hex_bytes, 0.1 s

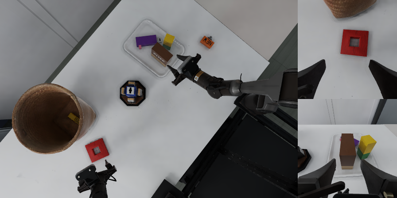R 114 836 224, -65 50 58, 67 0 74, 58. L -230 863 -242, -31 88 35, 87 11 49, 100. Camera 938, 0 100 7, 100 0 0

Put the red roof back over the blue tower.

7EC7FF8008057E97F46BE82D8058257CC816811004
